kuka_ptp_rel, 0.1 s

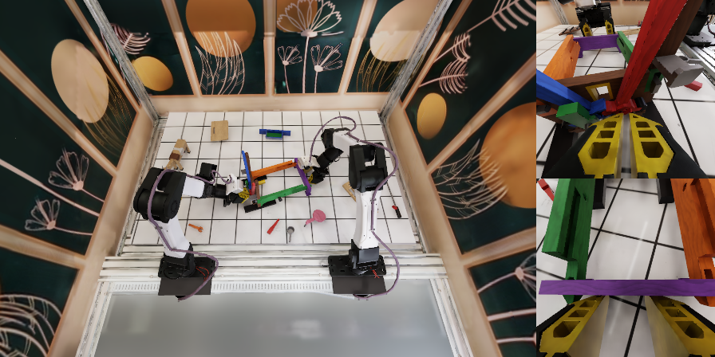R joints 9 130 94 -66 -37 -103, 366 -157 25, -23 57 -79, 95 30 -7, 43. L joints -12 105 38 5 61 59, 274 98 40, 4 -90 -43, -100 -5 0, 4. Camera -182 3 951, 51 1 -86, -1 -100 -1

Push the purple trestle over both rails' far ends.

R: PTP_REL {A1 0.28, A2 -0.06, A3 -0.19, A4 0.18, A5 -0.17, A6 0.17}
R: GRIP(43.5)
L: GRIP(2.9)
